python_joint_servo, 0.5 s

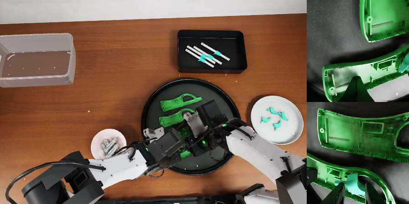R joints 24 83 35 -32 -18 0, 197 -103 35, 3 36 -93, 44 -84 -31, 23. L joints -57 95 39 -10 5 -74, 165 -38 20, 13 -39 -91, 25 -88 41, 0. Camera 21 28 897, 37 -1 -93, -4 -100 0
right.servo_j([0.422, 1.446, 0.607, -0.553, -0.321, -0.005])
right.gripper.move(0.023)
left.servo_j([-1.000, 1.664, 0.689, -0.176, 0.083, -1.295])
left.gripper.move(0.000)

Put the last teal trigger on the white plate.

right.servo_j([0.443, 1.511, 0.651, -0.562, -0.321, -0.009])
right.gripper.move(0.024)
left.servo_j([-1.009, 1.671, 0.695, -0.190, 0.071, -1.306])
